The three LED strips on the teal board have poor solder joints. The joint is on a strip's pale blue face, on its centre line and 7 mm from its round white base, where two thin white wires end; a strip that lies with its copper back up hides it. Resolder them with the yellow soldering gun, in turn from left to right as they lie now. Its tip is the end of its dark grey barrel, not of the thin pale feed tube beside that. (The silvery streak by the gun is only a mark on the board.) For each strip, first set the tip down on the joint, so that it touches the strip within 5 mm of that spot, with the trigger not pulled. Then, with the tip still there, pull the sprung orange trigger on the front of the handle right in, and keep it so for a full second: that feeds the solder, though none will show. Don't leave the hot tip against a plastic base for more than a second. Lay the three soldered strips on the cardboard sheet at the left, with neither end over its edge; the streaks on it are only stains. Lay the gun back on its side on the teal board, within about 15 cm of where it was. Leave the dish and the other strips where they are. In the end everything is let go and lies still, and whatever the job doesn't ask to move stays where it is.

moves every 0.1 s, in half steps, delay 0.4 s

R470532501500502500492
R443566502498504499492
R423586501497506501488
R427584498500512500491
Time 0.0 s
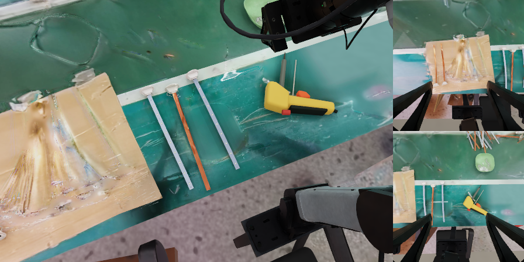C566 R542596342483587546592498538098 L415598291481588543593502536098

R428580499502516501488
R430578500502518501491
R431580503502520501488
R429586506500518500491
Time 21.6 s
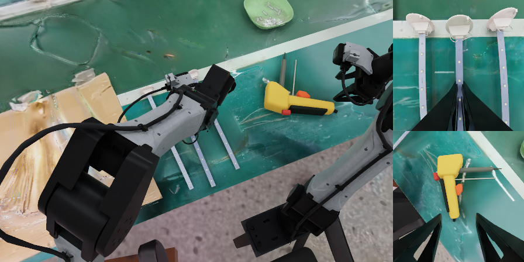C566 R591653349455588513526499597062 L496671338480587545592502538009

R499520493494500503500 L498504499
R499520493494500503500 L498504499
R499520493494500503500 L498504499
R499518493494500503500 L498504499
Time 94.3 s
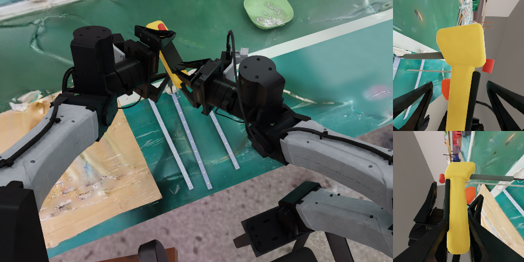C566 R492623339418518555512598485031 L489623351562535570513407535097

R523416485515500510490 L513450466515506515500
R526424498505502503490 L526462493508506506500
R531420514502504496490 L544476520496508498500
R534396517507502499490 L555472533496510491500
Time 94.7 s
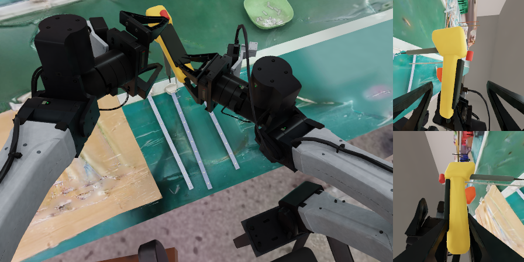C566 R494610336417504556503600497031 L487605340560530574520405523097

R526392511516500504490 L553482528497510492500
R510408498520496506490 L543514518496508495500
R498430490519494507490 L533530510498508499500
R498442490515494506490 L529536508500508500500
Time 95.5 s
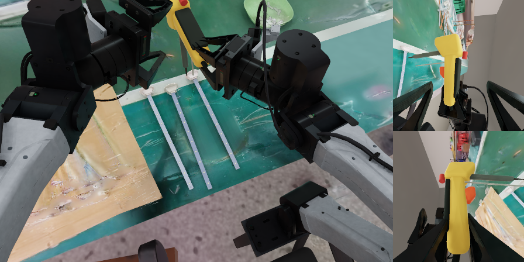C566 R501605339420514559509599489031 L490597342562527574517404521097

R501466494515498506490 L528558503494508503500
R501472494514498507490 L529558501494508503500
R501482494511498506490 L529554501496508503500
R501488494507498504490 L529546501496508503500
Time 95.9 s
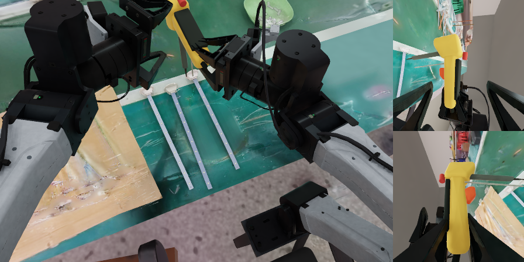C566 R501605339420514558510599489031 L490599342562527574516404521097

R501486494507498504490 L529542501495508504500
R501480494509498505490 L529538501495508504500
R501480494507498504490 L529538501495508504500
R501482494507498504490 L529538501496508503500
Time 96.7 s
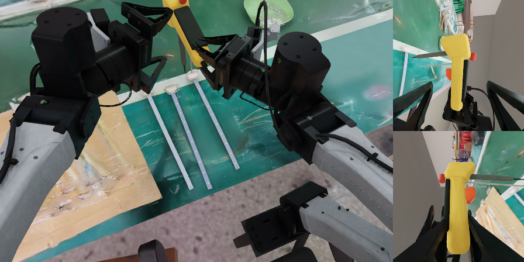C566 R501604339420511559508599492031 L490603342562527574517404522097

R501480494507498504490 L518518500
R503482495507498504490 L516518499
R503484495506498501490 L516518499
R502492496 L516518499499506502500
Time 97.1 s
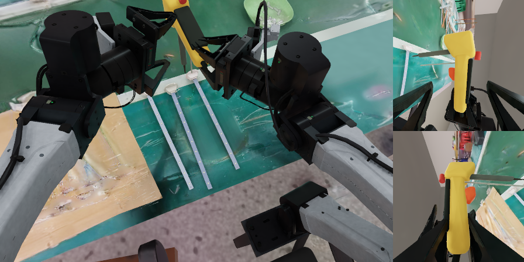C566 R501604339420511559508599492031 L491605342562528573517404523097

R501496498 L516518499499506502500
L516518499
L515518501
L515518501
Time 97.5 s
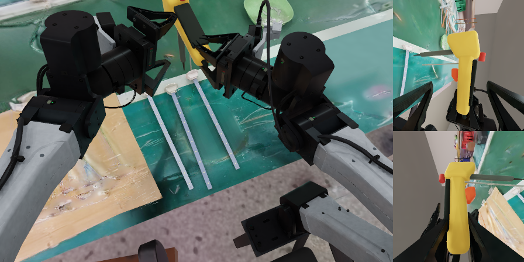C566 R501602338419509558507600495031 L491605342563528573517404523097

L513516500
L513514500
L513514500
L510514498
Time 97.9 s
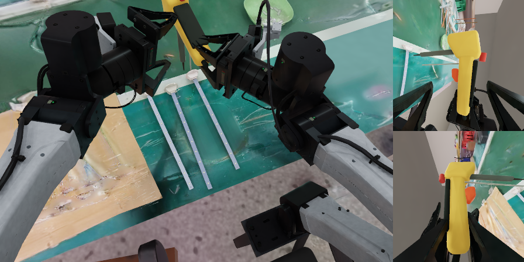C566 R501602338419509558507600495031 L491605342563528573517404523097

L507510499
L507510499
R499496502 L507508499
R499496502 L507508499
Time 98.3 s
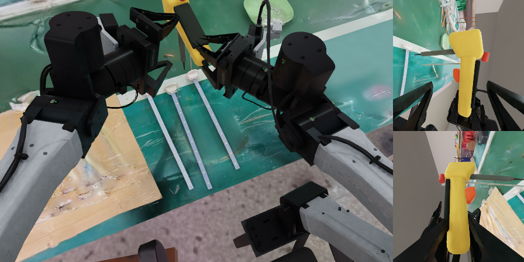C566 R502602338419509558507600495031 L492606342563529572517404523097

R499496502 L507508499
R500496500 L507508499
R499496502 L507508499
R500496500 L507508499
R500496500 L505506498
R499496502 L503502499
R500496500
R500496500
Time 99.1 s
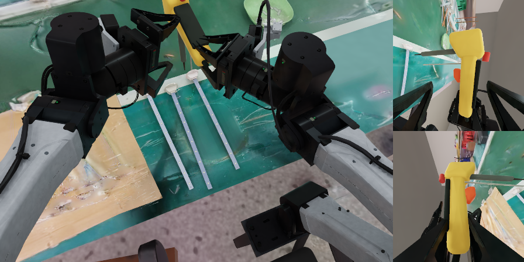C566 R502602338419509558507600495031 L493607342563529572518404523097

R520518501505502503490 L522518500505502503500
R540538501511502506490 L544536502511502506500
R548558498511502506490 L551552502508502506500
R531558493 L529546504503498506500
R512554504494494499490 L510534521498492504500
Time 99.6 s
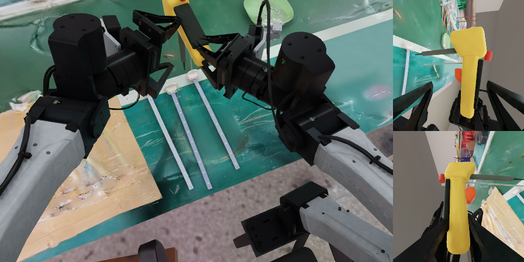C566 R502602338419508558507600496031 L494607343564527572518404521097

R503540513492492498490 L501522532495492502500
R501538523490494497490 L501520537493492501500
R501542523486494497490 L501502537496492498500
R500526513492496498490 L501478532502494496500
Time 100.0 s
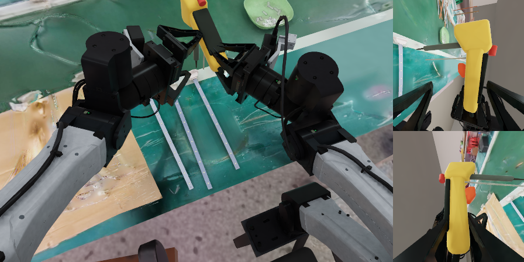C566 R510608339421502561504600502031 L502614342566526570521404517097

R496516507494496499490 L501468528503494495500
R495512506 L500468527501494494500
R494514511494498499490 L500470527498494495500
R496514512494498499490 L500472527498494495500
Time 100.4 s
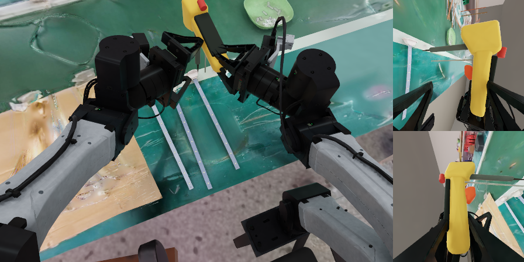C566 R511613343420506560505600497031 L502622345565532569523405523097

R498510512 L500472527498494495500
R497510514496498500490 L499472524498494495500
R495506513496498500490 L499474524498494495500
R495504513 L498472526498494495500
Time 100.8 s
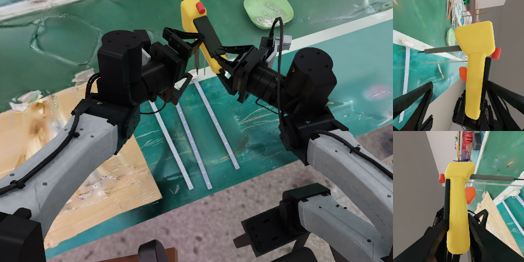C566 R510615343419508559506600495031 L503622347565532569522405524097

R497496510 L497472523500494496500
R497492510 L497472519503496495500
R496490507 L496472516503496495500
R496490507 L496472516502496496500
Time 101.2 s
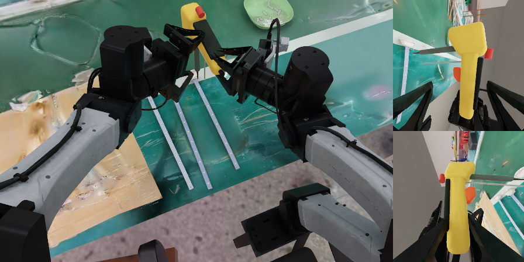C566 R510618345419511558506599491031 L503622349564534569521406527097

R496490507 L496470516502494496500
R496490507 L496470516505494496500
R496490507 L494470515505494496500
R496490507 L494472515505496496500
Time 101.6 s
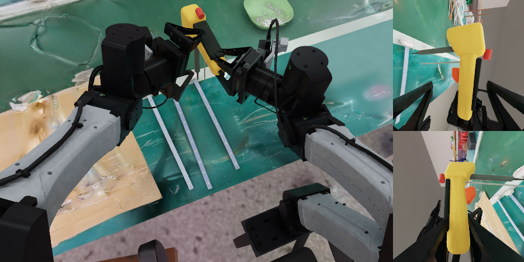C566 R510618345419511558506599491031 L503622350564534568521406527097

R497490505 L495472513505496496500
R498488504 L495472513504496497500
R498492504 L494472515504494497500
R499494502 L494472515504494497500
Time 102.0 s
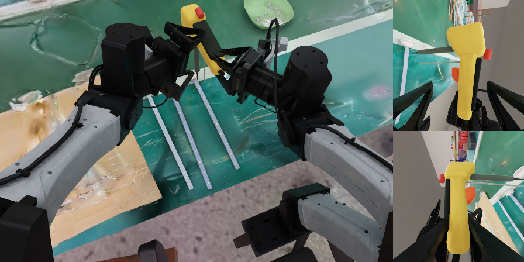C566 R510619345419511558507599491031 L504622350564534568521406528097

R499496502 L494472515504494497500
R499496502 L494472515505496496500
R499496502 L495472513505496496500
R499496502 L497472514502496496500
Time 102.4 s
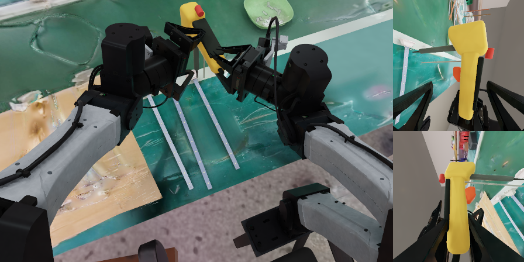C566 R510618346419510558506599492031 L504622350564534568521406527097

R499496502 L494472515504494497500
R499496502 L494472515504494497500
R499496502 L494472515504494497500
L495472513505496496500
L495470513505496496500
L495472513504496497500
L494472515504496497500
R497500505497500501490 L500480527502494496500
R495502509496500500490 L507490539500494496500
R495504513494500499490 L511496548497492496500
R495508513 L514498548496492495500
R496514512494498499490 L514490548498492495500
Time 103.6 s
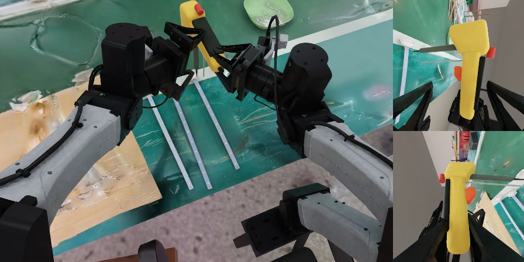C566 R510617346419510558506599492031 L504622350564534568521406527097

R497516510492498498490 L511490544497492496500
R496510507 L508490538497492496500
R497506505 L508486533498494495500
R498508504 L505484530500494496500
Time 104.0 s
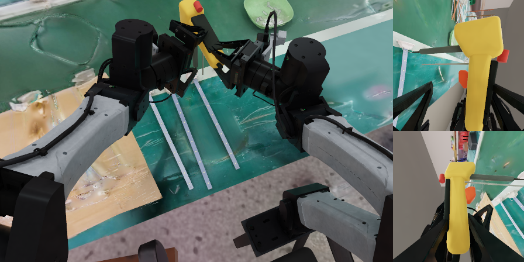C566 R509618348419512557506599489031 L506627356564536568520407531097

R498510504496500498490 L505484530500494496500
R498508504 L506484528499494497500
R498506504 L506482528499494497500
R498506504 L503480524500494496500
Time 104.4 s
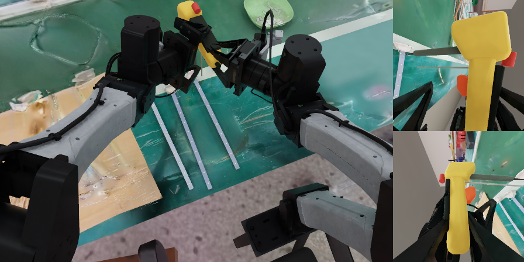C566 R509620350418513556507599487031 L508629359563538567520408533097

R499506502 L501476521502494496500
L500476518502494496500
R500504500498500499490 L500472518502494496500
R501506498 L498474517502494496500
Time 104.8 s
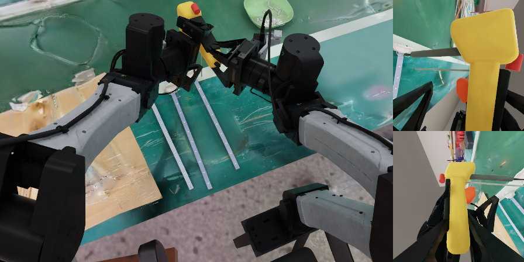C566 R508620350418514556507599486031 L509631361563539567520408535097

R501506498 L499474515502494496500
R499506497 L499476515502494496500
R499506497 L499476515502496496500
R501506498 L499476515502496496500
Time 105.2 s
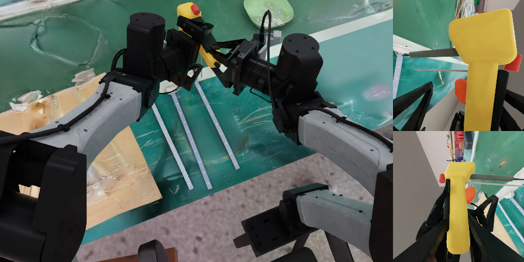C566 R508621350418514556507599486031 L509631361563539567519408535097

R501506498 L499476515502496496500
R499506497 L499476515502496496500
R499506497 L499476515504496497500
R499506497 L499476515504494497500
R499506497 L499476515502494496500
R499506497 L499476515502496496500
R501506498 L499476515502496496500
R501506498 L499476515502496496500
R501506498 L499476515504496497500
R500510504496500498490 L498476517501498498500
R500512509 L495478518
R498512508 L495476518501500498500
R499508506496500498490 L495476518501502498500
R500506504 L497476519500506500500
R500508504496500498490 L495474518
R500514504 L494472517505502498500
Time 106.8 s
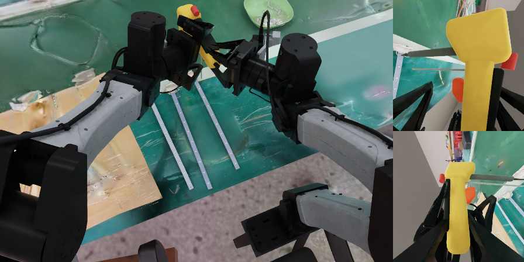C566 R508623351419516556508598483031 L509631361562541567520409537097

R499512502 L492472516506500497500
R499512502 L493474514505500498500
R500512500 L493474514
R502512501 L493474514505500498500
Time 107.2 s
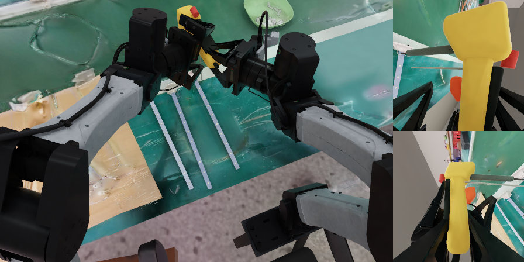C566 R508623352419516556508598483031 L509632362564543564521410538097

R502512501 L492474516506500497500
R502512501 L493474514
R500512500 L494478512
R500512500 L496480512
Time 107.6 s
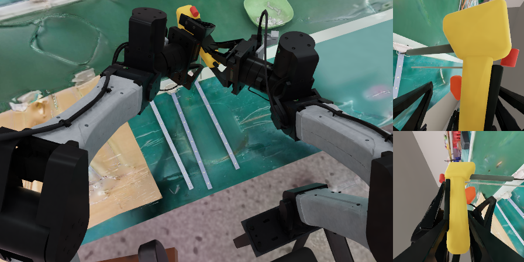C566 R508623352418516556508598483031 L509632362564543564522410538097

R500512500 L496480512
R502512501 L496480512
R502512501 L497482510
R502512501 L497490505
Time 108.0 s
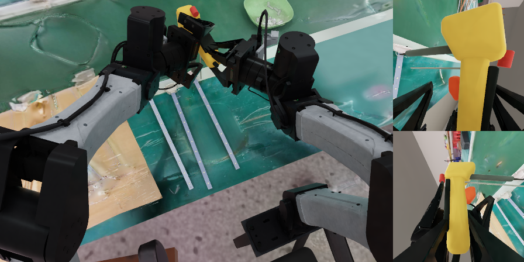C566 R508623352418516556508598483031 L509631362564542564521410538097

R501512498 L498496504
R501512498
R503510499
R503512499
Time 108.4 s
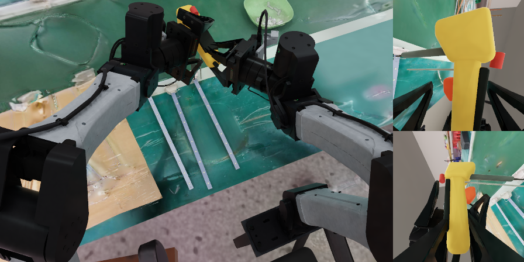C566 R508623352418516556508598483031 L509629364564540565521409536097

R501512498
R501512498
R501512498
R501512498
R503512499
R503512499
R501510498
R501510498 L499496502500500500460
R501510498 L498492504500500500460
R503510499 L498494504498500499460
R503510499 L497496501497500501474
R501510498 L497492501500498500484
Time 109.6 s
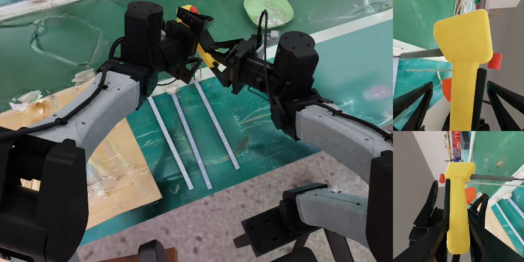C566 R508623352418516556508598483031 L508628364564540565520409536077

R501510498 L498500499499498502493
R501510498 L496500498499498502493
R503510499 L496500498497498501493
R503510499 L498498499
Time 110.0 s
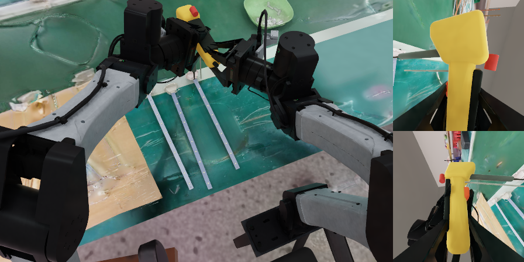C566 R508623352418516555508598483031 L509628365565540565520409535041

R503510499 L498496499
R501510498 L497494501
R501510498 L497494501
R503510499 L497494501
R503510499 L497494501
R501510498 L498494499
